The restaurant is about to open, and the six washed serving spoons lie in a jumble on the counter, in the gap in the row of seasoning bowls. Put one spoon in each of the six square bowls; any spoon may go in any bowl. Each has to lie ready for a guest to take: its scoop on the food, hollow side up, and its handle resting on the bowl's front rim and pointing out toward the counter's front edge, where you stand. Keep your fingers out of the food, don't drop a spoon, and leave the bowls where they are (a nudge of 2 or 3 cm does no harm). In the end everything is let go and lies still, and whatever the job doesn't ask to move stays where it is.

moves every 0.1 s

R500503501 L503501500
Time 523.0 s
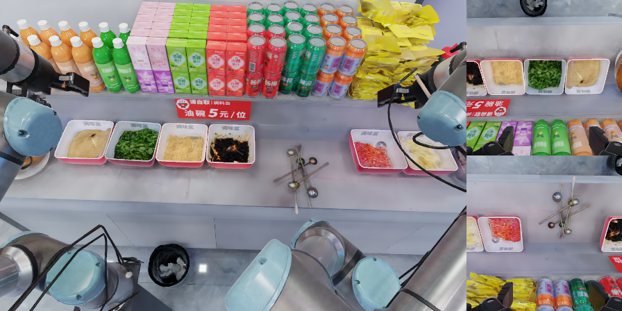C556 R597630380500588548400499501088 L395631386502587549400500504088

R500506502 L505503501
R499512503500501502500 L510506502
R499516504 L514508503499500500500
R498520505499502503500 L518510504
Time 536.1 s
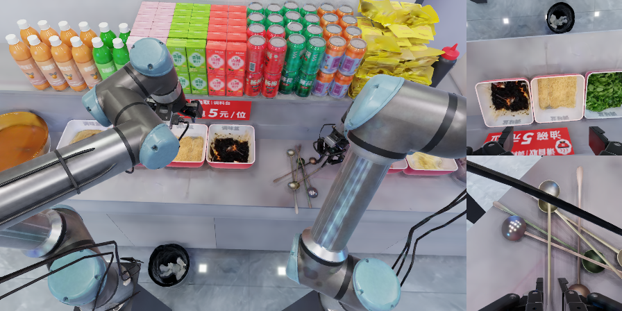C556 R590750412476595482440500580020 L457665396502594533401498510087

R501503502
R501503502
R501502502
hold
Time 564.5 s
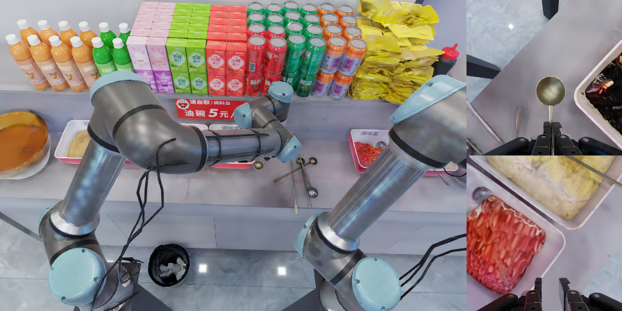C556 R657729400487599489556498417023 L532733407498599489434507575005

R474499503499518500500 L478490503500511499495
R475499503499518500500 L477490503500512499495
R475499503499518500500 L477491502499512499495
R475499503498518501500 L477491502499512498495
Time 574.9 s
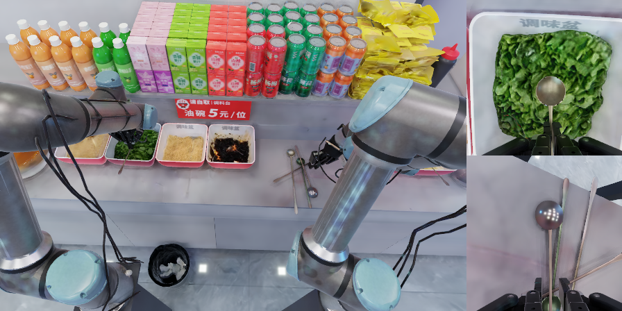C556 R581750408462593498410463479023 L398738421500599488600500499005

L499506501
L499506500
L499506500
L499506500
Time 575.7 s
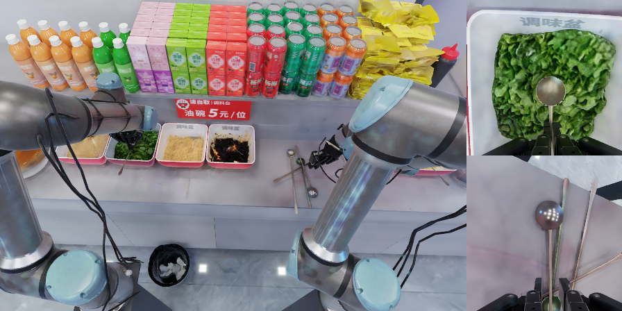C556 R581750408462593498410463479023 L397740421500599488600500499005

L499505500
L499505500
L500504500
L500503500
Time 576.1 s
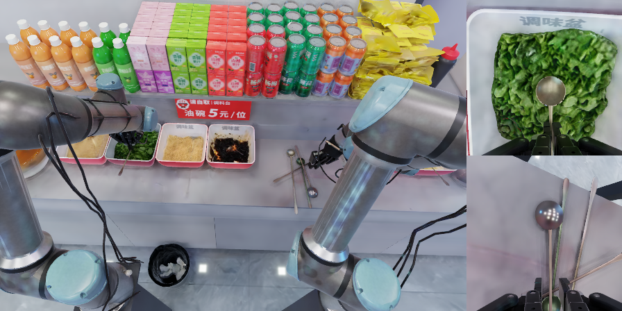C556 R581750408462593498410463479023 L397741421500599488600500499005

L500503500
L500502500
L500502500
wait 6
R500501500
R499502500
R496507500
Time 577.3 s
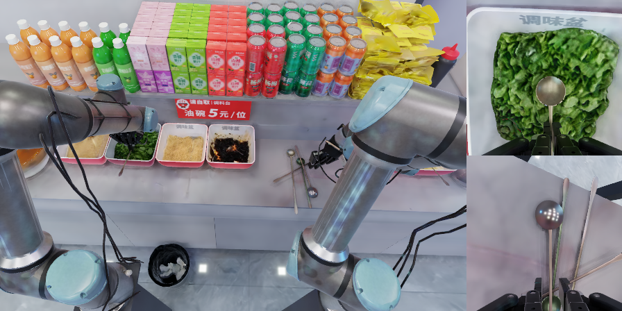C556 R581750409462593499410463479023 L397741421500599488600500499005

R494513500
R491518500
R491517499
R490519499
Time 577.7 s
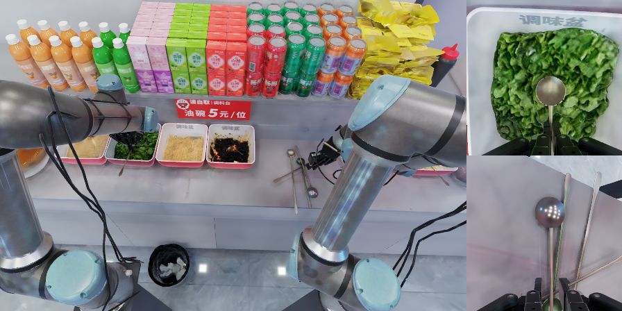C556 R579754409463593499410463479023 L397741421500599488600500499005

R490520499501500500500
R491518499
R492516498 L500501501
R493514498 L500501502
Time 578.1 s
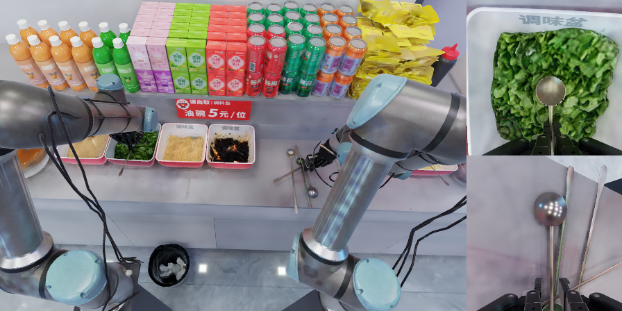C556 R577757409463593500409464478023 L397741421500599488600500499005

R494511498 L501503503
R495510498 L501504504499501500495
R495508498 L501505503
R496507498 L501505503
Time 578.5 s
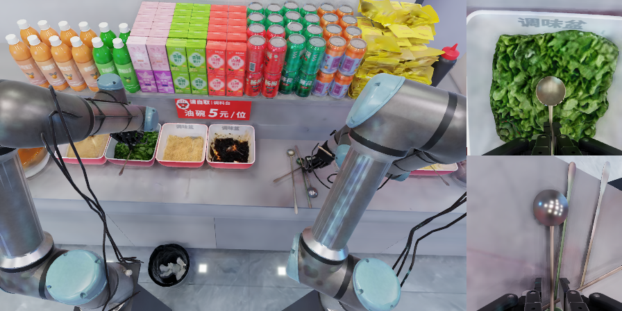C556 R577760409463593500409464478023 L397742422499599488600500498005

R497505498 L500505502
R497504498 L500505501
R498503498 L500504500
R498502498 L500503500
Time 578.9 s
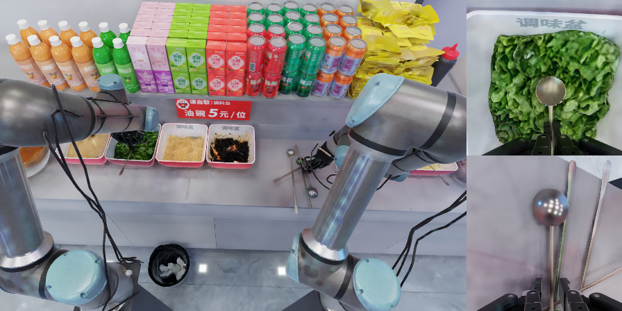C556 R576760409463593500409464478023 L397743423499599487600500498005

R499502499499500501478 L500502500500500500518
R499501499499500501478 L500502500500500500518
R499501499499500500478 L500501500500500500518
L500501500500500500518
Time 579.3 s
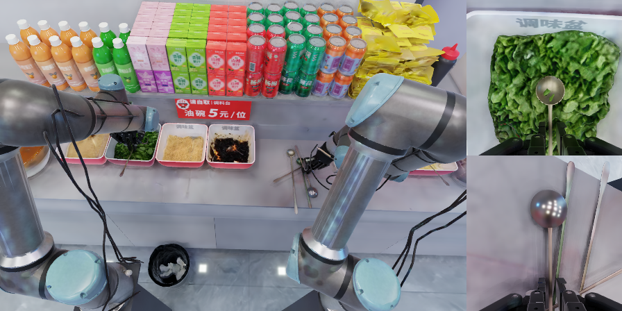C556 R576761408462593499410463479011 L397743423499599487600500498019

R501500501500500500485 L500501500500500500507
R501499501500500500495
R501499501500500500495
R501499501500500500495
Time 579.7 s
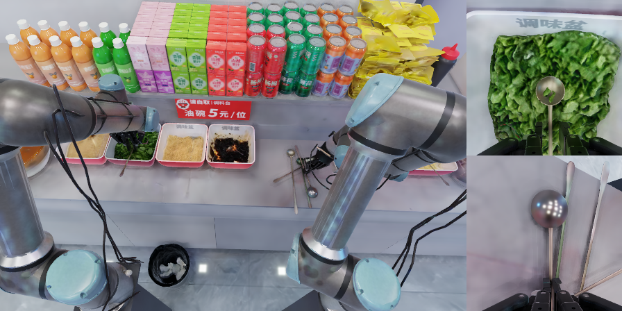C556 R576761409462593499410463479005 L397743423499599487600500498023

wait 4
L500499500
R500498500 L500498500
R500494500 L500494501
R500490500 L500489501
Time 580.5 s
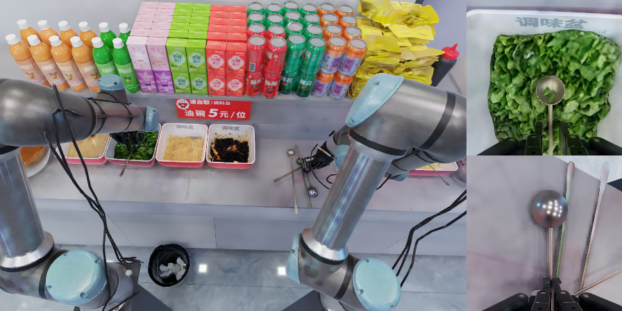C556 R576760409462593499410463479005 L397743422499599487600500498023

R500485500 L500484502
R500481500 L500479504
R500480500 L500478503
R500482500 L500482503
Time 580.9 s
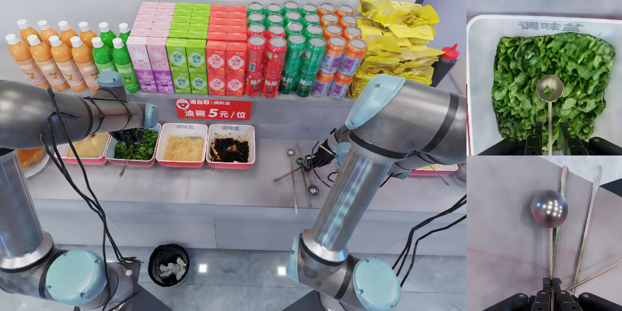C556 R576756409462593499410463479005 L397739423499599487600500498023

R500486500 L500486502
R500489500 L500490502
R500491500 L500493502
R500493500 L500494502
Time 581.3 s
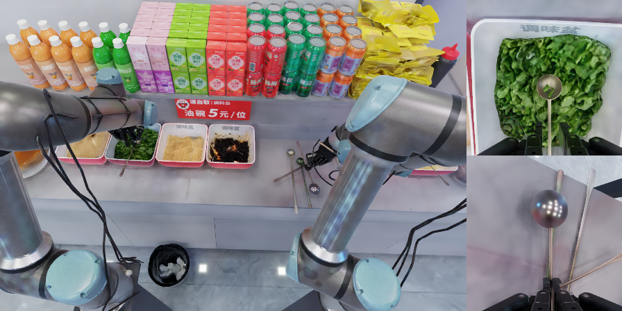C556 R576753409462593499410463479005 L397737423499599487600500498023

R500494500 L500495502
R500495500 L500496502
R500495500 L500496502
R500495500 L500497501
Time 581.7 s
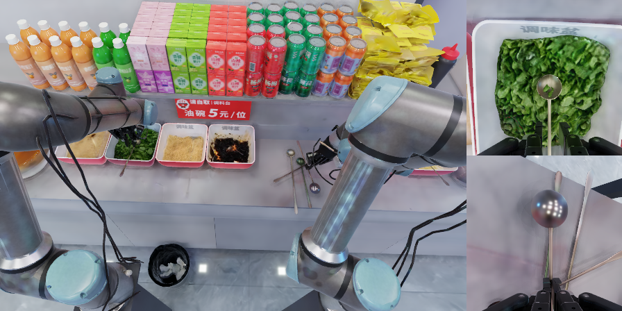C556 R576752409462593499410463479005 L398736423499599487600500498023

R499495500 L500497501
R499495500 L500498501
R499496500
R500496500
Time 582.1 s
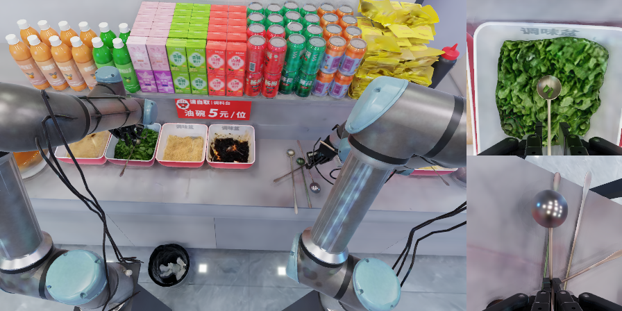C556 R576751409462593499410463479005 L398736423499599487600500498023

R500496500
R500496500
R500496500
R500496500
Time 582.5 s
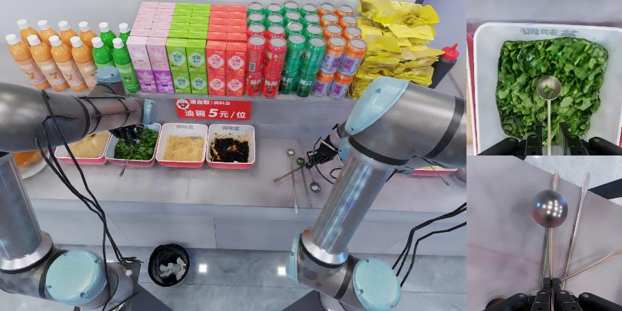C556 R576750409462593499410463479005 L398735423499599487600500498023

R500497500
hold
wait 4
R497498500 L503500498500499499500
R495496499 L506500497501499498500
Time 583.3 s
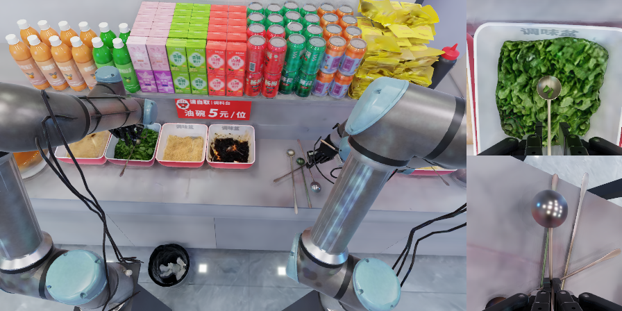C556 R576749409462593499410463479005 L398736423500599487600500498023

R491493498502495502495 L511499495502498496500
R488490497504490504495 L516498494502498494500
R485488496506483506495 L520497493503498493500
R484487495508478508495 L522497493503498492500
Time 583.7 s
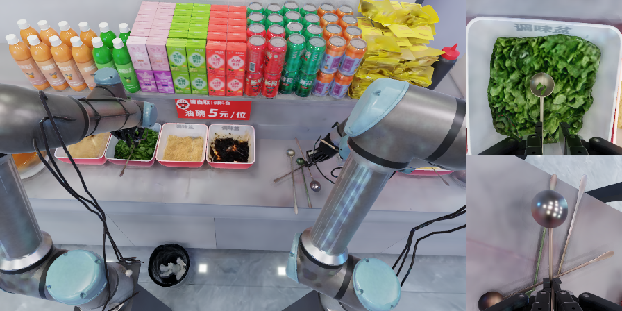C556 R574747408460592499412461471005 L401736422504599489600496500023

R483487495510475510495 L524497492504498492500
R483486496511473511495 L524496492504497492500
R484486496513472512495 L525496492504497492500
R485486496513472512495 L525496492504497492500
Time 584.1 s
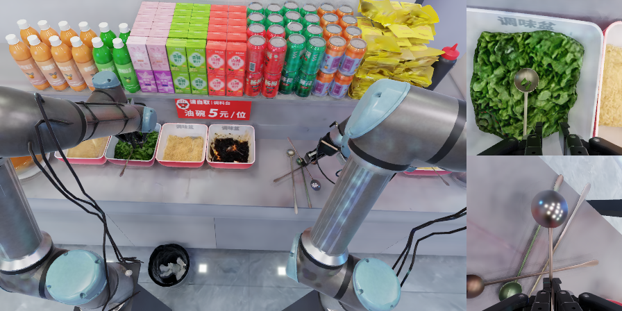C556 R570744407453588497425458449005 L406735420511599492599489502023

R485486496514472512495 L525496492504497492500
R485486496515473512495 L524496492504497492500
R485486496515473512495 L524496491504498492500
R485486497516474513495 L524497491503498492500
